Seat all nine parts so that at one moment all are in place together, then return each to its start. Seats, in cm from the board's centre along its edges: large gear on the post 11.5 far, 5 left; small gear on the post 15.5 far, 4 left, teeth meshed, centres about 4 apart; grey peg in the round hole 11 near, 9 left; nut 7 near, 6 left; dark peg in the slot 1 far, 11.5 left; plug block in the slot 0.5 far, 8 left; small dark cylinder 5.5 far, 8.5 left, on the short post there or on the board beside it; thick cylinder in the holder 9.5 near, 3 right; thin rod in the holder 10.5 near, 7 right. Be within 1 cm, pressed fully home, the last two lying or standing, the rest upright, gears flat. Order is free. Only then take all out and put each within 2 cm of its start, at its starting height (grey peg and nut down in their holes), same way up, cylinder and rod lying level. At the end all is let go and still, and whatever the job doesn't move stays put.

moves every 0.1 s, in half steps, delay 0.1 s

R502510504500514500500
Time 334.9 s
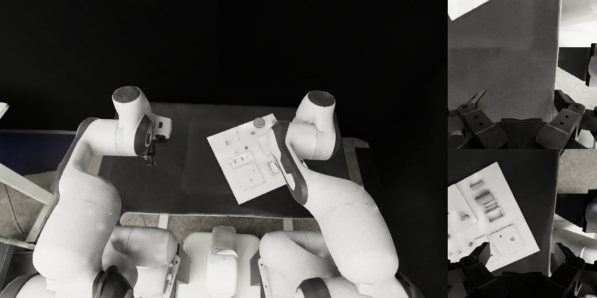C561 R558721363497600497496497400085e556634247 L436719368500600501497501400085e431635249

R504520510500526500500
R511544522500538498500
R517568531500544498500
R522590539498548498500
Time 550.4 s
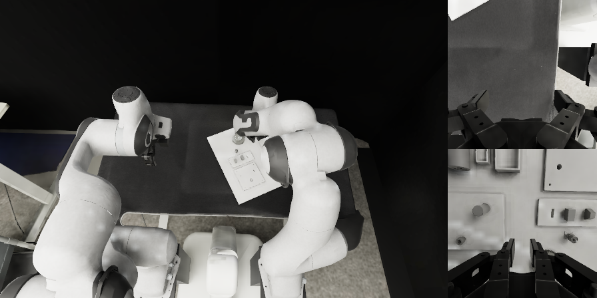C561 R528776411498600498409497458022e546639325 L436719368500600501497501400085e431635249

R383526387504504496500
R412538412504504496500
R439542435504504496500
R472532463506504494500
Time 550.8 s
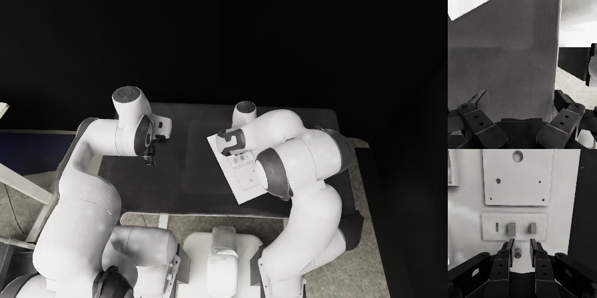C561 R513780398498600498409497458022e542637320 L436719368500600501497501400085e431635249

R495522484506504494500
R504518498506504496500
R508516502504504496500
R506516502504504496500
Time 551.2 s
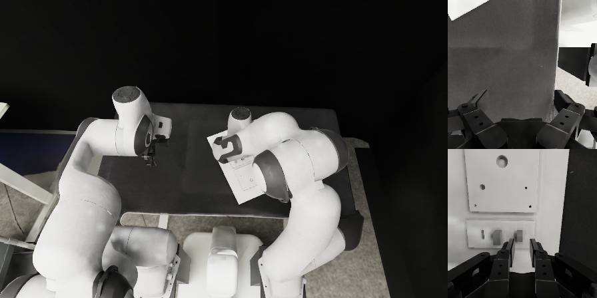C561 R512781396498600498409498458022e541637320 L436719368500600501497501400085e431635249

R506518502504504496500
R506518502504504496500
R506520502504504496500
R506520502504504496500
R506520502504502496500
R506518502504502496500
R506518502504502496500
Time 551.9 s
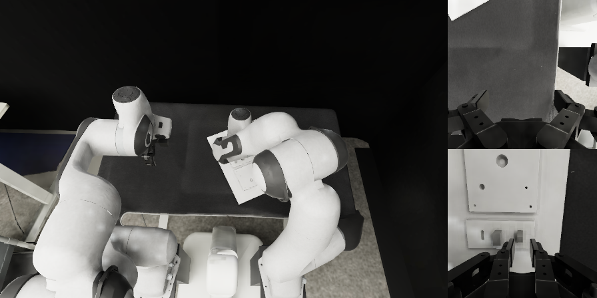C561 R512782396498600498409498458022e541637320 L436719368500600501497501400085e431635249

R506518502504502496500
R506518502504502496500
R506518502
R504514500
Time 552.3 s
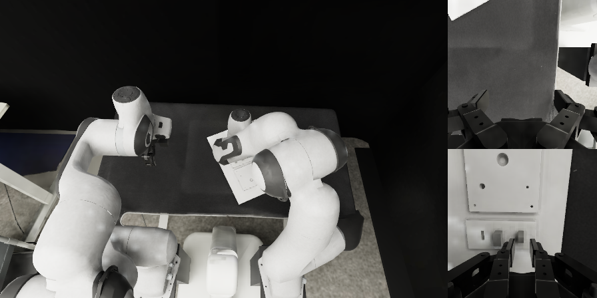C561 R512783396499600500409499458022e540637321 L436719368500600501497501400085e431635249

R502508500
hold
hold
hold
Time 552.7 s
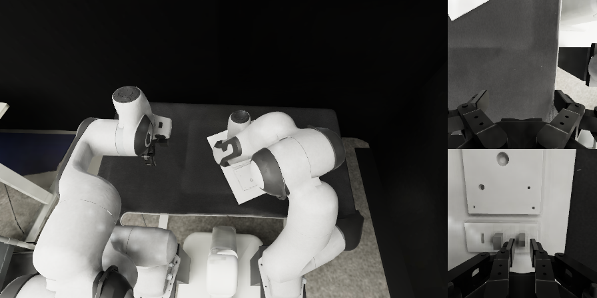C561 R513784396500600500409500459022e540638322 L436719368500600501497501400085e431635249

hold
hold
hold
hold
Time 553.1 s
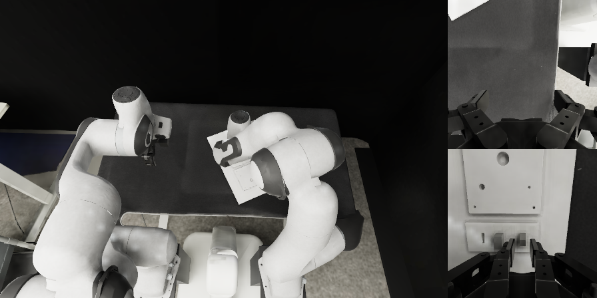C561 R513784396500600500409500459022e540638322 L436719368500600501497501400085e431635249

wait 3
R502502500
R500508500
R500512500
R500516500
R500518500
R500520500
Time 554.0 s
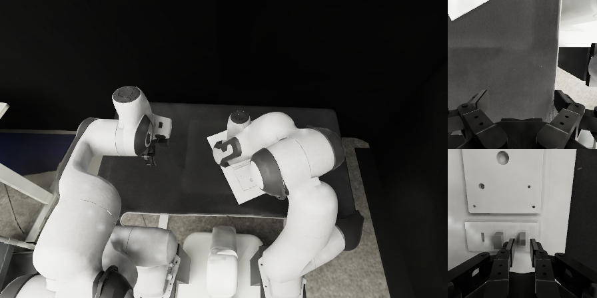C561 R513785396500600500409500459022e539638322 L436719368500600501497501400085e431635249

R500520500
R500520500
R500518500
R500516500
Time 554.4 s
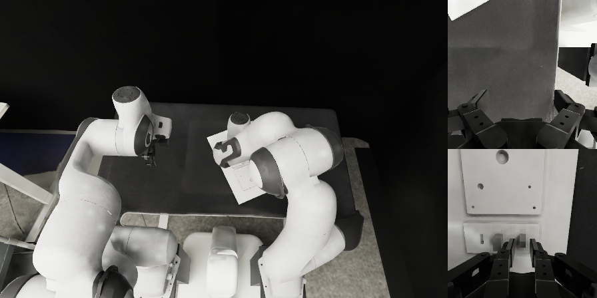C561 R513786396500600500409500459022e539639323 L436719368500600501497501400085e431635249

R500514500
R500512500
R500512500
R498512500
R498512500
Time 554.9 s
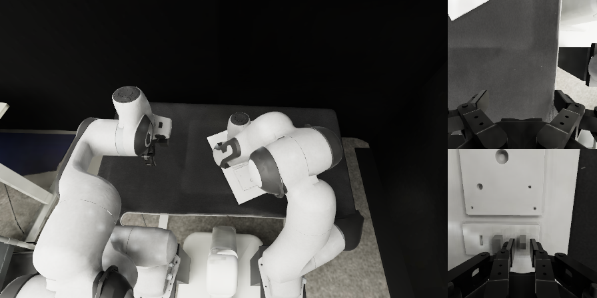C561 R513787396500600500409500459022e539639324 L436719368500600501497501400085e431635249

R498510502
R498506502
R498502504
R496498504
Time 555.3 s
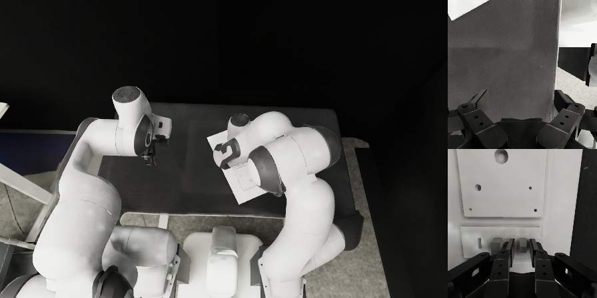C561 R513789396501600500409501459022e538640324 L436719368500600501497501400085e431635249

R496496504
R496496504
R496496504
R498498502
hold
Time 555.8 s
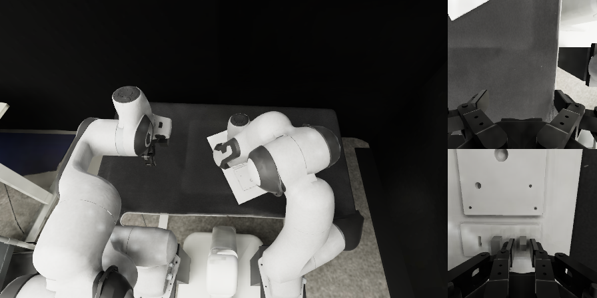C561 R513788397500600501409501459022e538640325 L436719368500600501497501400085e431635249

hold
hold
hold
R502500498498502500478
R502500498498502500478
